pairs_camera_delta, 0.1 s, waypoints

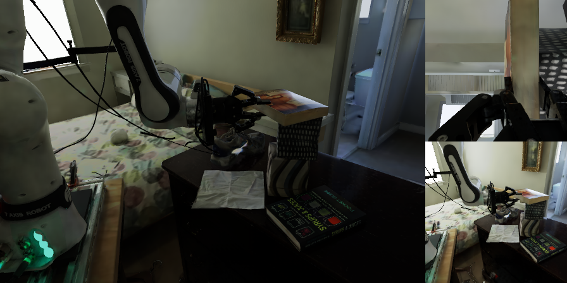R 148 -93 746, 100 -5 -5, 7 90 43, 31. Camera 525, -6 -90 -44

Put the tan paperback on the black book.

position x=-3 y=-24 z=-10 rotation rx=+0.2 ry=-0.4 rz=+0.8 grip=-31
